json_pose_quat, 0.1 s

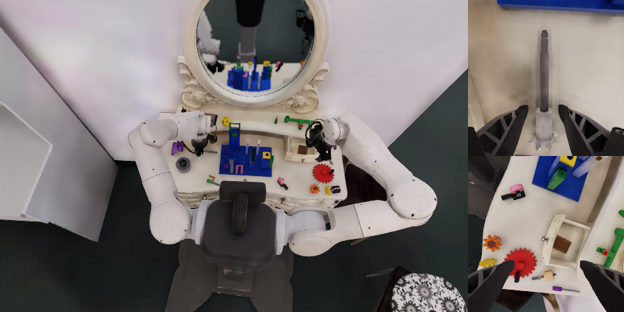R 387 -307 232, 20 10 -98, 94 28 21, 82. L 468 217 22, 1 8 -100, -100 -4 -2, 38. Camera -199 12 1242, 47 2 -88, 6 -100 1
{"right": {"position": [0.387, -0.307, 0.232], "rotation": [0.050, 0.591, 0.799, 0.097], "gripper": 0.082}, "left": {"position": [0.468, 0.217, 0.022], "rotation": [0.033, -0.722, 0.690, 0.022], "gripper": 0.038}}

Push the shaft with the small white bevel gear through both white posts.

{"right": {"position": [0.388, -0.307, 0.232]}, "left": {"position": [0.468, 0.217, 0.016], "rotation": [0.032, -0.722, 0.691, 0.022], "gripper": 0.037}}
